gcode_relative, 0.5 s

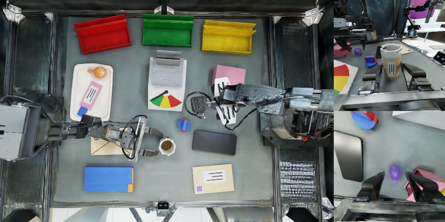R 67 -203 32, 0 1 -100, 99 16 0, 59. L -85 -4 51, -25 -96 -11, -97 25 2, 52. Camera -10 -1 705, 7 -2 -100, 0 -100 2

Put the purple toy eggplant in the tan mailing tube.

T1 G91 G1 X0.1 Y0.6 Z-0.5 A0.2 B0.0 C0.1 S21.8
T2 G91 G1 X0.0 Y0.0 Z0.0 A0.0 B0.0 C0.0 S39.9
